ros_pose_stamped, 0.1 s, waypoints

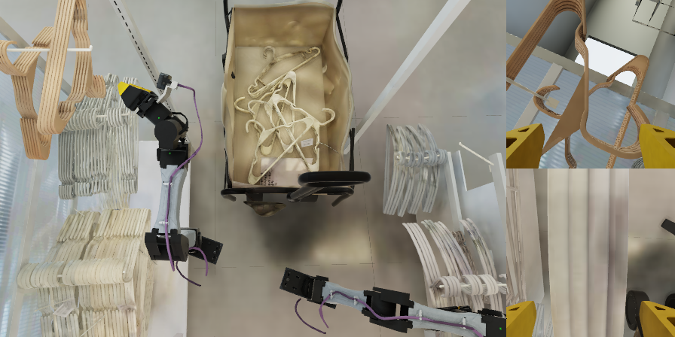R 59 -606 507, 2 -1 -100, -42 91 -1, 67. L 321 463 828, 33 90 29, 40 14 -91, 61. Camera -2 -2 1658, 26 9 -96, 34 -94 1
right_pose: {position: {x: 0.0587, y: -0.6057, z: 0.5070}, orientation: {x: -0.214, y: 0.977, z: -0.004, w: 0.007}}
right_gripper: {position: 0.0666}
left_pose: {position: {x: 0.3207, y: 0.4626, z: 0.8283}, orientation: {x: -0.597, y: 0.006, z: -0.270, w: 0.756}}
left_gripper: {position: 0.0608}

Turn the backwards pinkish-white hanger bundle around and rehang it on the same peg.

right_pose: {position: {x: 0.0547, y: -0.5952, z: 0.4872}, orientation: {x: -0.206, y: 0.978, z: 0.039, w: -0.008}}
right_gripper: {position: 0.0663}
left_pose: {position: {x: 0.3212, y: 0.4625, z: 0.8288}, orientation: {x: -0.596, y: 0.005, z: -0.272, w: 0.756}}
left_gripper: {position: 0.0600}
